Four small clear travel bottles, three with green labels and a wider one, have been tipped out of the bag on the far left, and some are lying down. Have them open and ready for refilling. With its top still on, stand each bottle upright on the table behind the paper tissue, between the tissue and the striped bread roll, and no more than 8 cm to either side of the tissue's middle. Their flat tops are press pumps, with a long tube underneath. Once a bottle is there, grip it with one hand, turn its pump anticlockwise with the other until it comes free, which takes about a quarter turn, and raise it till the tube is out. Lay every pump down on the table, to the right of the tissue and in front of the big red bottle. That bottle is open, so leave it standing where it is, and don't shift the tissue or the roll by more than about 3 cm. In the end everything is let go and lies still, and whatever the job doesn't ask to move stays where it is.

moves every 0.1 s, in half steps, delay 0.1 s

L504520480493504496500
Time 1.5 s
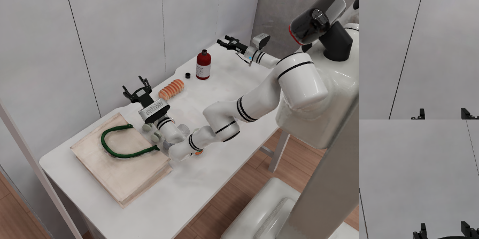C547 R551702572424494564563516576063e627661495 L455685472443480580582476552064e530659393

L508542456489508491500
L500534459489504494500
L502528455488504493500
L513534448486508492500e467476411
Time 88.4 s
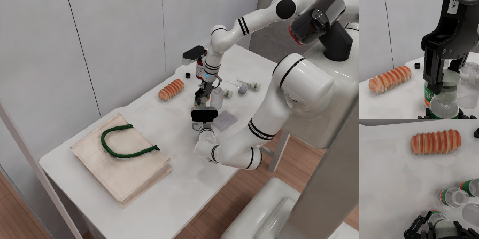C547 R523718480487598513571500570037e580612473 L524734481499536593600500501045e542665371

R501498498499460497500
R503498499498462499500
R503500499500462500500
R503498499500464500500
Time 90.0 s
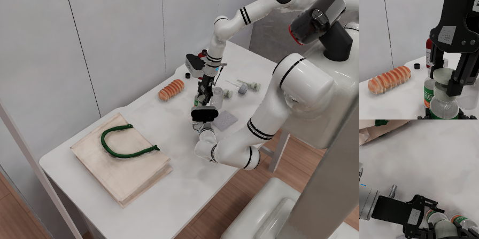C547 R523717479483598494463499593037e583610486 L524733482500536593600500500045e540665371

R502494501498462499500
R502496501500464500500
R502486501500482500500
R502476501
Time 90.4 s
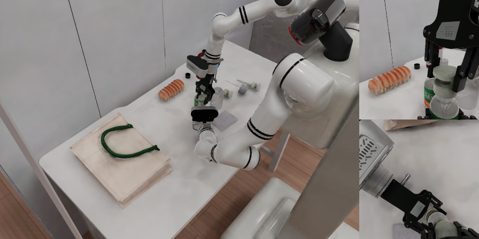C547 R523716479486598489437500578037e583613486 L524733482500536593600500500045e540664371

R499452502
R498436504
R494426503
R494430503
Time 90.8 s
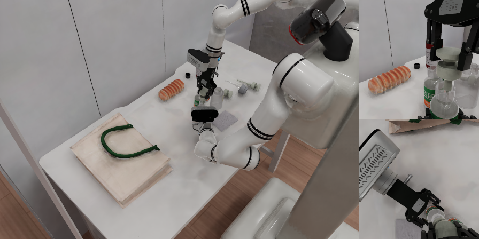C547 R524707479487599489437500577037e583606488 L524733481500536593600500500045e540664371

R493442501
R496456500
R496464498
R498468499
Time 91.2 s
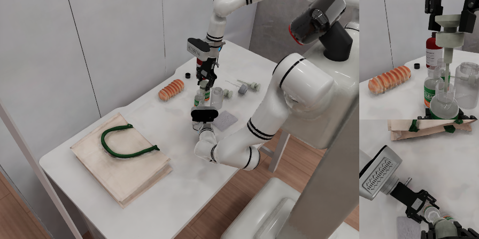C547 R524698480487599489437500577037e584599489 L524733481500536593600500500045e540664371

R496472498
R497476496
R497478496 Le489496503
R497480496 Le489496503
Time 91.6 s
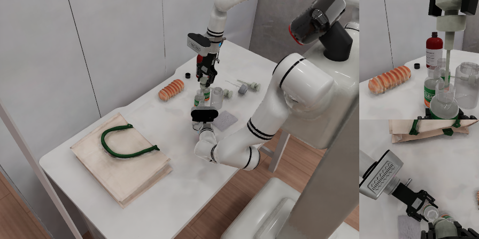C547 R524693480487598489437500577037e585596489 L524734481500536593600500500045e540664371

R497480496 L496500503
R497482496 L497500501
R499486497
R499492497
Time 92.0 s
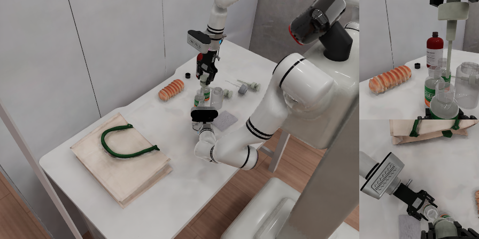C547 R524691480487598489437500577037e585595489 L524734481499536593600500501045e539664371

R496494498
R496496498
R497496496
R498498495
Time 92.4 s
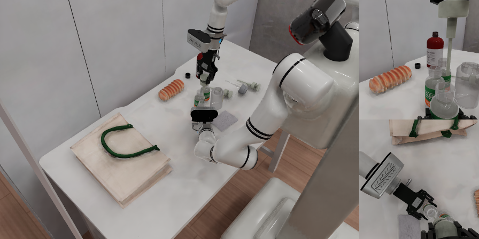C547 R524690480486598489437500578037e585594489 L524734481499536593600500501045e539664371

R498496495
R497496496
R497496496
R497498496
R498498495
R498498495
R497498496
R497496496
R500496496
R500498496
R497496496
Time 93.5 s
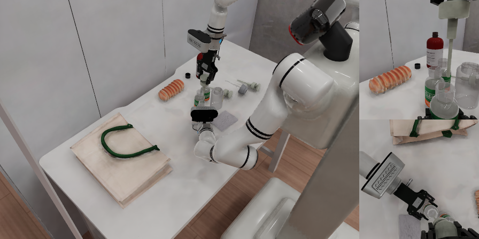C547 R524690480487599489437500577037e585594489 L524733481499536593600500501045e539664371

R496496498
R496496498
R496496498500500500507 L500500500500500500518
R496496498 L500500500500500500518
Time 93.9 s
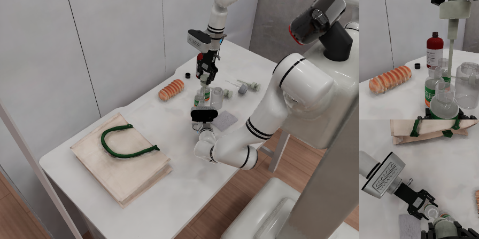C547 R524690480487599489437500577037e585594489 L524733481499536593600500501045e539664371

R498498495 L500500500500500500514
R498498495
R498498495
R498498495
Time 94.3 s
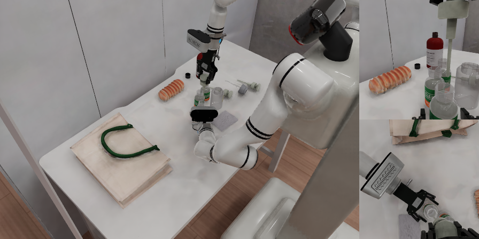C547 R524690480487599489437500577037e585595489 L524733482500536593600500500062e539664371

R498496495
R504496502499504506500 L502496485
R509496509499510513500 L500490470
R514494524501516519500 L497484448
R512490527501516519500 L495476435
R514490524499516518500 L494468433
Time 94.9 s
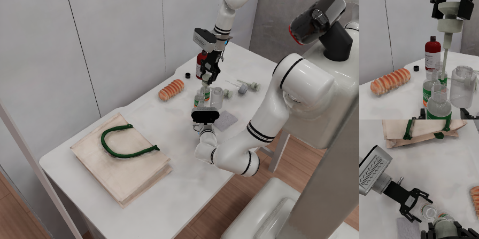C547 R526691481479597490442496582037e590588495 L525730477500535594600500500062e538662365

R512490523501516519500 L493464434
R508492514500508512500 L494478458
R508488514498512515500 L494482465
R520492525497522521500 L500470468
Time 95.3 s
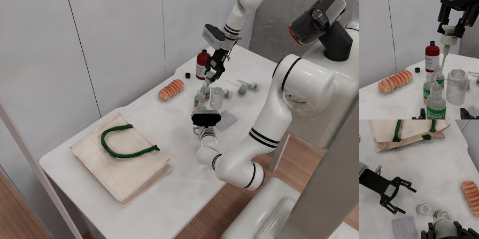C547 R529691485467594494453490588037e596579499 L524722466500535594600500500062e538657352

R538494539495522522500 L497480476
R534486542493522526500 L496500486
R518488526495514518500 L497504496
R515490518493512517500
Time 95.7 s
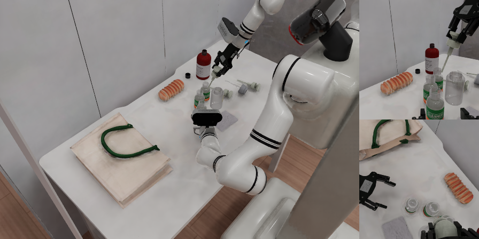C547 R538691495454589498471487595038e601572497 L524718463500536593600501500062e537654348

R524494536492522523500
R530502528495516513500
R518502508495512518500
R531506526495522522500
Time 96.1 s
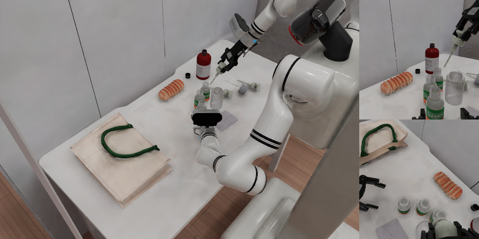C547 R542691501446584500482488598038e600570494 L524719463500536593600500500062e537654348

R558528527496528520500
R557536518498526524500
R544530511498518512500
R546538500498516512500
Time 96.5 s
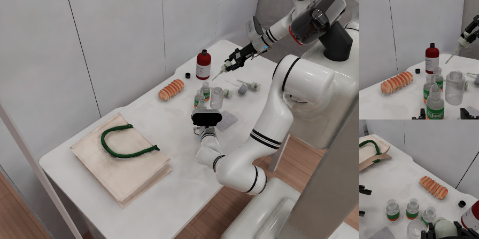C547 R551695507432572510502488599038e594584499 L524719463500536593600500500062e537654348

R542540498500518521500
R558552491495518513500
R553552483495518513500
R547554478497520519500
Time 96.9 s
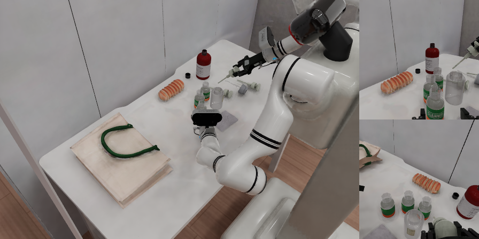C547 R558701507426565517512488598038e594602505 L524719463500536593600500500062e537654348

R548556476495518518500
R545558472493516517500
R540558469494516519500
R532546472495514513500
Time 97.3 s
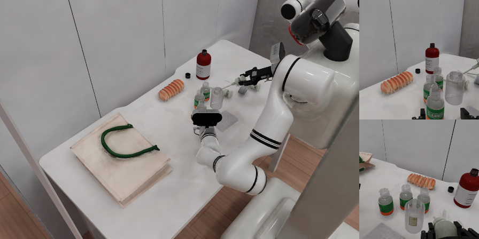C547 R566712504419552527527493596038e603632507 L524719463500536593600500500062e537654348

R529548473497512514500
R525552475498512520500
R525566475498514517500
R514564483497512514500e570566463
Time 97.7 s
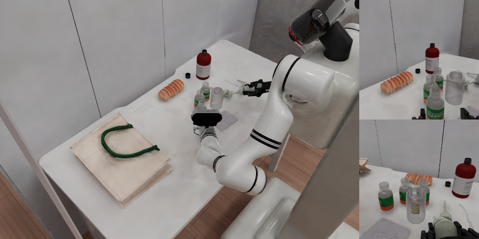C547 R572722499416543533536497593038e614650501 L524719463500536593600500500062e537654348

R509542489498506508500e553538483
R515530494
R515528494
R511520492
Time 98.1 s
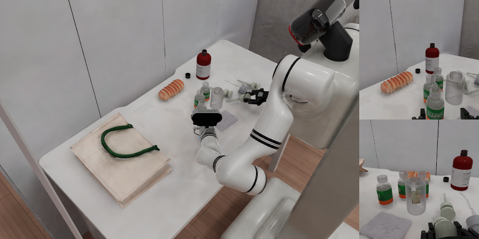C547 R573730497415538536539499592038e624659496 L524719463500536593600500500062e537654348

R510522494
R509524496e532510500
R510524494e537510500
R511516501
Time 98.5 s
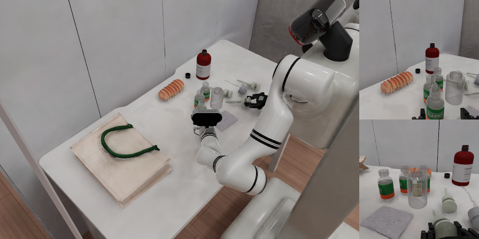C547 R575734496415538536539500592038e628661494 L524719463500536593600500500062e537654348

R509514505
R505514503
R504516500
R505518498e522506498
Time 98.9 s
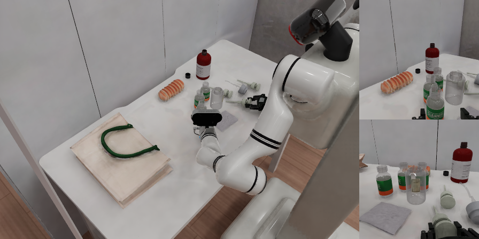C547 R576737496415538536539500592038e631662493 L524719463500536593600500500062e537654348

R505518498e526506498
R508512502
R504504505
R504502505
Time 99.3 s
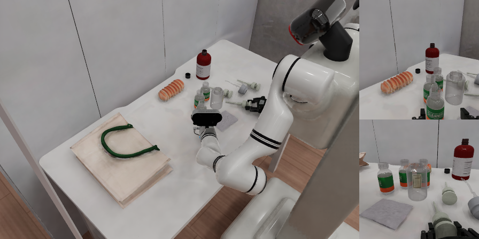C547 R576739495415538536539500592038e634663493 L524719463500536593600500500062e537654348

R504502505
R504502505
R503502504
R503502504
R503502504
R503502504
R503502504
R503502504
R503502504
hold
R502502501500502500514
R500502500500502500513
R496498498500500500509
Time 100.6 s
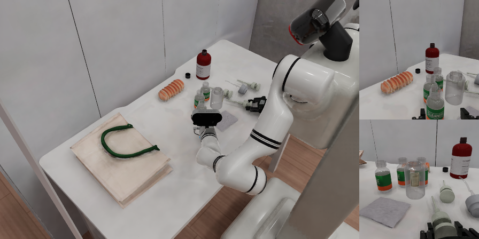C547 R577740496416539537540500592044e634663493 L524719463500536593600500500062e537654348

R494496494
R494494494
R495494497
R494494499
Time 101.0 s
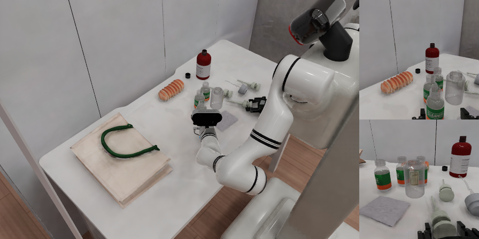C547 R577740496416540537540500591049e634663493 L524719463500536593600500500062e537654348

R497470496
R501446494
R505418496
R507400495
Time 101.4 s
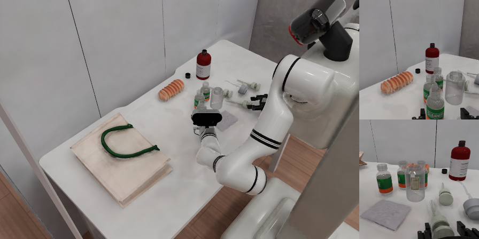C547 R579734495416540537540499592049e633661496 L524719463500536593600500500062e537654348

R508400498
R508408498e508472539
R503446499e513484526
R500480504
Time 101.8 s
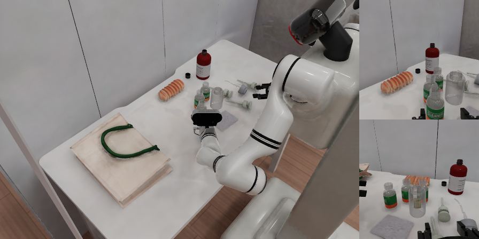C547 R581717493416540536539499592049e632656504 L524719463500536593600500500062e537654348

R499496502
R498496499
R496496498
R496496498
R496496498
R496496498
R496496498
R496496498
R498496499
hold
